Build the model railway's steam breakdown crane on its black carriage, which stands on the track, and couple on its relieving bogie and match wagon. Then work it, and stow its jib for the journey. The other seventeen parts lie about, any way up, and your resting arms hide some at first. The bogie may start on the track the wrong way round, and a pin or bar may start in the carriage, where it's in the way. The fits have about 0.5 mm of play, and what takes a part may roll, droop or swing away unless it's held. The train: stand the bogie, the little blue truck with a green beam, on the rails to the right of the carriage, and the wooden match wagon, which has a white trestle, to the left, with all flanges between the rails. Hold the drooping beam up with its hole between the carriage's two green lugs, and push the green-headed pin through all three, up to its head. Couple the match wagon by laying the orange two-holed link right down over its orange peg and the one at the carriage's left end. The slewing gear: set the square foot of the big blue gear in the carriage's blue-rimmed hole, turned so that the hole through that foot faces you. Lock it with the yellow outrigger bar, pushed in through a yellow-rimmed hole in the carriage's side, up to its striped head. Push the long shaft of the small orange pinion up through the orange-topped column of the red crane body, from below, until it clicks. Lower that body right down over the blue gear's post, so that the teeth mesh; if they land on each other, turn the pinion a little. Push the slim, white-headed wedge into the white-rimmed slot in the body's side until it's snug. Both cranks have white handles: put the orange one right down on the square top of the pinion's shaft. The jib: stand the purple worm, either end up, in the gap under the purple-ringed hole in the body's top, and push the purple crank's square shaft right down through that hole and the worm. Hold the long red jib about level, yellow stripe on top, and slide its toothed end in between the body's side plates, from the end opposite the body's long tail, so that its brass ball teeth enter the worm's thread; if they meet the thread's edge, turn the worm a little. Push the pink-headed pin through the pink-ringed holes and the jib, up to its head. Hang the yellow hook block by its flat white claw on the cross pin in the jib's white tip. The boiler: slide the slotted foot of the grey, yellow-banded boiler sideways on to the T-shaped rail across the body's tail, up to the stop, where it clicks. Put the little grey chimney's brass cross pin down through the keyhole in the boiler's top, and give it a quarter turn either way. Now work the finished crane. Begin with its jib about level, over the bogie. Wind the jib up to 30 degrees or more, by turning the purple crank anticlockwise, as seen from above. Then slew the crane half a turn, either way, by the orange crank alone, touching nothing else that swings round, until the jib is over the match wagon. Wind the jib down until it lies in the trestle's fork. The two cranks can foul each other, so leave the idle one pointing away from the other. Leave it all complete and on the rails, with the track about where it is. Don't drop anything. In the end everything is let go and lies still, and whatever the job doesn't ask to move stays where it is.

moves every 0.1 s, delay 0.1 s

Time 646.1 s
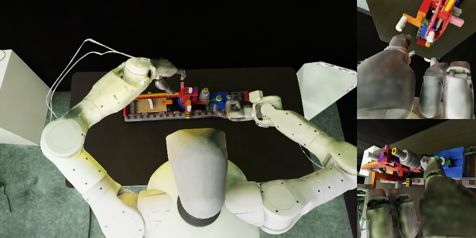C571 R542773361447535577582500557057e631720282 L492748369530594483549501587058e415684295

hold
hold
hold
hold
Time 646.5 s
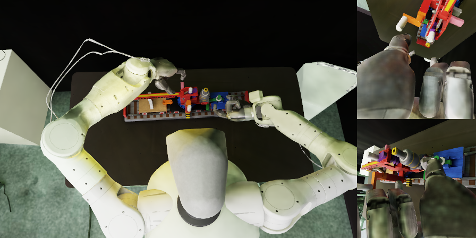C571 R542773361447535577582500557057e631720282 L492748369530594483549501587058e415684295

hold
hold
hold
hold
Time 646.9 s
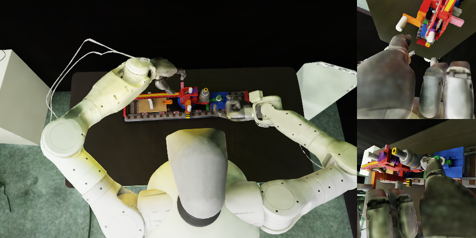C571 R542772361447535577582500557057e631720282 L492748369530594483549501587058e415684295

done
